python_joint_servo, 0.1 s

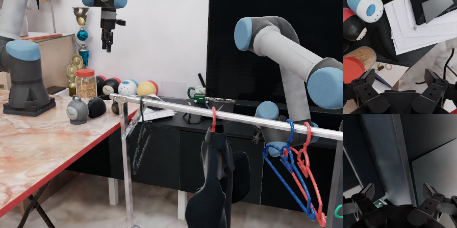R joints -139 -14 127 -255 -117 129, 355 -260 610, 82 12 -55, -56 25 -79, 84. L joints -200 -69 98 -114 -86 31, 594 541 874, -5 10 -99, -78 -62 -2, 85. Camera -1286 -336 1213, 91 26 -32, 27 -96 0
right.servo_j([-2.422, -0.246, 2.224, -4.450, -2.040, 2.250])
right.gripper.move(0.084)
left.servo_j([-3.495, -1.196, 1.704, -1.998, -1.500, 0.537])
left.gripper.move(0.085)

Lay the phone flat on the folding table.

right.gripper.move(0.085)
left.servo_j([-3.386, -1.159, 1.706, -2.014, -1.489, 0.805])
